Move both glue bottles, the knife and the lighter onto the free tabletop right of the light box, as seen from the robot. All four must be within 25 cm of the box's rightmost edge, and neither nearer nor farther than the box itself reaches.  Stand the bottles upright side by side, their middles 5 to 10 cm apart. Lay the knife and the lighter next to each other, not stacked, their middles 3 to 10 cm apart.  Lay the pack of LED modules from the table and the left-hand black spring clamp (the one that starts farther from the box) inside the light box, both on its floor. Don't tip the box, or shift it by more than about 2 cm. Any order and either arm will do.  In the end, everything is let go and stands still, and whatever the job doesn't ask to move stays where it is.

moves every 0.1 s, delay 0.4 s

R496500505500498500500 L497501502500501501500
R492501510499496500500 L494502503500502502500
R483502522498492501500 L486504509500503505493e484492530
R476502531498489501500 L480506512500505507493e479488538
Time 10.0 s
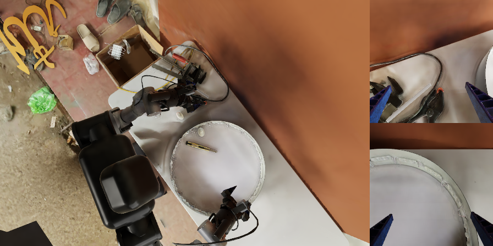C585 R565819190562561550562500422104e473789118 L512815316580555524528501404104e409813283

R467502543498484500491 L471508518501507510488
R461503550497481501491 L465510520499509512491
R458503554496480501490 L459511526499509513484
R458503555496480500494 L456512528500510514489
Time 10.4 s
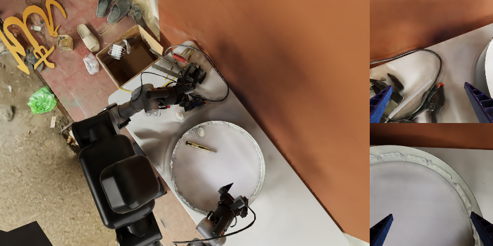C585 R559820198556562554570499428104e475789119 L508816319578560519522502403097e405811290

R457503555497479500492 L456513528500510515484e473472534
R457503555497479501495 L457513527499510515489e474469533
R457503554496480501493 L460512525499509513486
R457503555496480501495 L464511522499508512492
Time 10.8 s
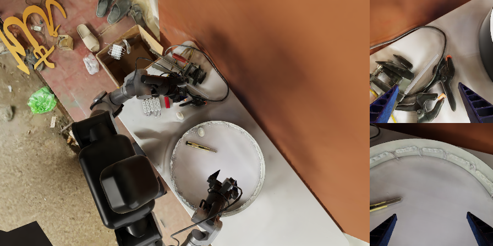C585 R543822219539566564587497450091e482790125 L492821326567574506506503400079e397803304

R458503555497480501492 L470509518500507510490e483474518
R459503554497480501494 L474507515500506508494e483472517
R458504553496480501492 L478507512499505507493
R458504553496479501494 L483506509499504506500
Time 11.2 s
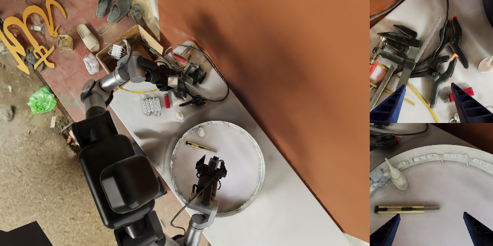C585 R525823241519570569597496478083e493793138 L476826336552585496490502401061e389793314

R459505552496478501491 L489503506500502504500
R461506550496478501493 L493502504500501502500e491484507
R466507544496481501493 L496501502e491483507
R472509538496486500500 L496502502
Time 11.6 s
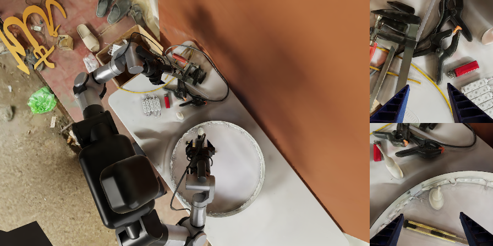C585 R508824264497573568600497508073e501793159 L468828341543590492482500402052e384785320

R480510529498493500500
R483509524
R491509515
R493506510e504493506 Le497491504
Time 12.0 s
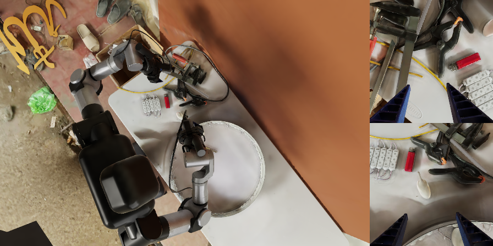C585 R494827282478576561594499534064e504791179 L466828342542590492481500402052e382781321

R499504504e507492501 Le497492504
R501502500
hold
hold
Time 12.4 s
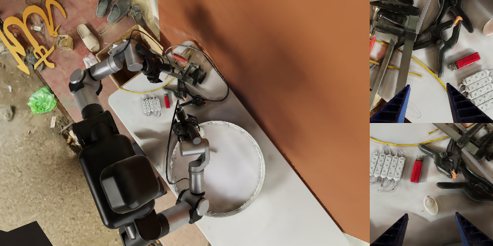C585 R489830290477576561593500536064e503790187 L466828342542590492481500402052e382780322

hold
R499506500
R499511501
R499525501499499500500
R497535502500498500500e496505498
R496541503499498500500e495505500
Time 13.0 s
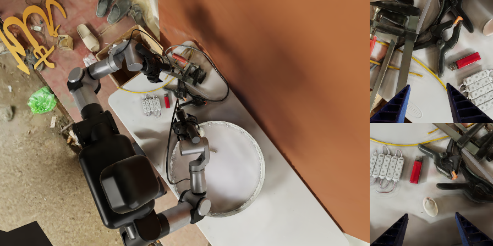C585 R489831290477576560593500536064e504789187 L466828342542590492481500402052e381779322

R496543504
R494535508
R494527509
R496516507
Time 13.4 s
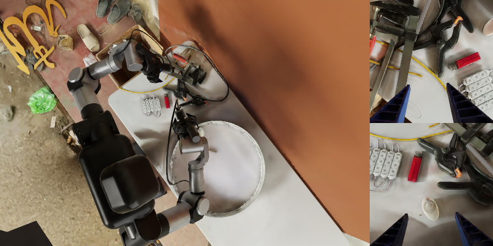C585 R489841291476576560592499538064e502791187 L466828342542590492481500402052e381779322

R497511504e503495505
R499505502500500500460e505494502
R502502500500499500460
R501501500500500500460
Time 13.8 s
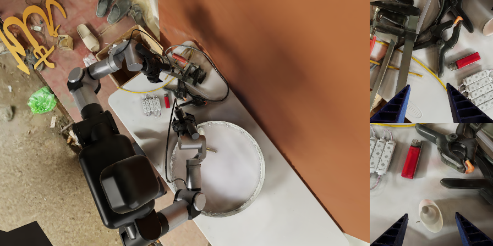C585 R487854294476577559592499539064e499793189 L466828342542590492481500402052e381779322

R501500500500500500469
R500500500500500500470
R500500500500500500470
hold
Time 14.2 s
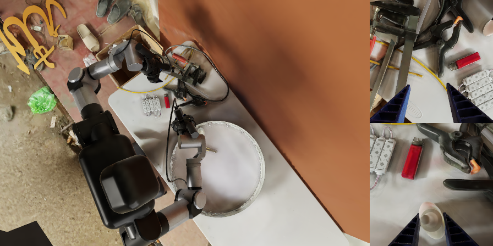C585 R486855295475577559592500539031e499792190 L466828342542590492481500402052e381779322

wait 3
R501494500
R501488500
R502471498
R504459495
R512449485501501500490e524480484
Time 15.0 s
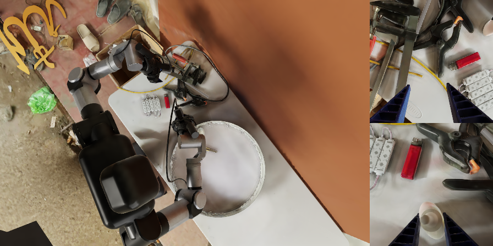C585 R486855295475577559592500539031e500791190 L466828342542590492481500402052e381779322

R519446474501503500490e527478475
R529456462501512499490
R532468455501520499490
R535484448500520499490
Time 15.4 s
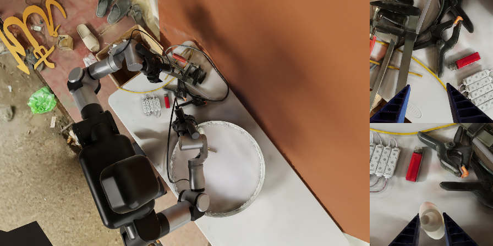C585 R488840291475577559593501538031e505787185 L466828342542590492481500402052e381779322

R536491447501518500490
R538497445500518500490
R538499445500518500490
R538499445501518500490e483497446
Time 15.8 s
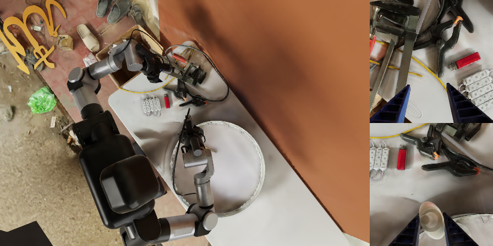C585 R501827276489577563598500518031e511783170 L466828342542590492481500402052e381779322

R539499444501518500490e480495448
R538499445500518500490
R538500445500519500490
R539500445500519500490
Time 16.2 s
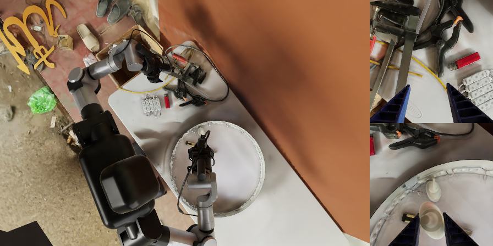C585 R519826250508577564599499488031e508780145 L466828342542590492481500402052e381779322

R540500443500518500490
R539500444500518501490
R540501443500519501490
R540501443500519500490
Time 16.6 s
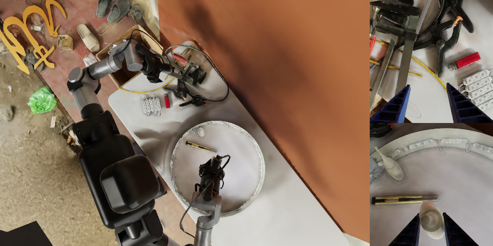C585 R535826227525577559592499462031e500775126 L466828342542590492481500402052e381779322

R540501442500519500490
R540500442500518500490e484492487
R541500442500519500490e487496491
R540500443500519500490
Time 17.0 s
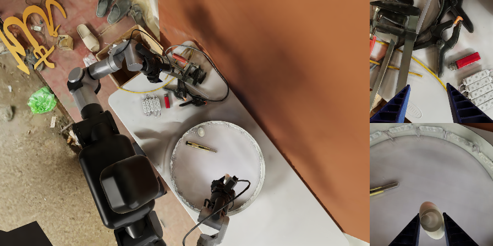C585 R550826207538577552581500442031e493767115 L466828342542590492481500402052e381779322

R540501443500519500490
R540500442500519500490
R540501442500519501490
R540506443500521500490
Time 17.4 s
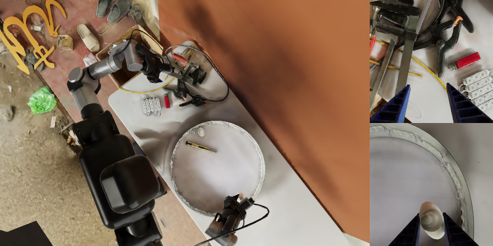C585 R568826180551577539561500421031e487763110 L466828342542590492481500402052e381779322

R539512444500522500490
R533528451501519501490
R530538457501516500490
R519545471500508500490
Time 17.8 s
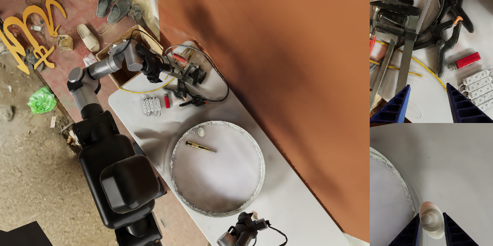C585 R585826156561576522536499407031e488764111 L466828342542590492481500402052e381779322

R512545482
R506539490
R502532495
R501521499
